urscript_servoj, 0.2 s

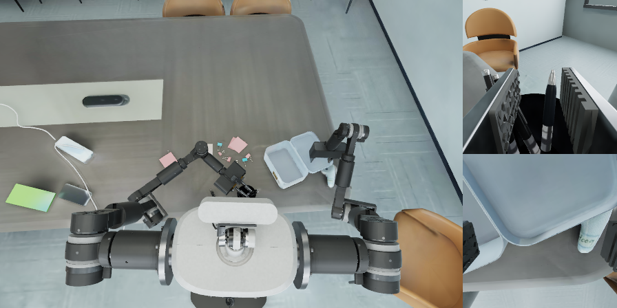R joints -69 75 100 -107 14 129 -6, 489 -422 150, 2 0 -100, 0 -100 0, 80. L joints -111 -96 139 -75 -89 80 84, 316 -65 140, -60 -77 -22, -79 62 0, 27. Camera -109 20 1345, 46 -1 -89, 2 -100 2
servoj([-1.1965, 1.3160, 1.7372, -1.8760, 0.2387, 2.2576, -0.0995]) # right
rq_move(0) # right
servoj([-1.9346, -1.6710, 2.4242, -1.3163, -1.5462, 1.4007, 1.4648]) # left
rq_move(169) # left

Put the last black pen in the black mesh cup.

servoj([-1.9557, -1.5890, 2.4530, -1.4852, -1.5112, 1.4113, 1.3615]) # left
rq_move(168) # left
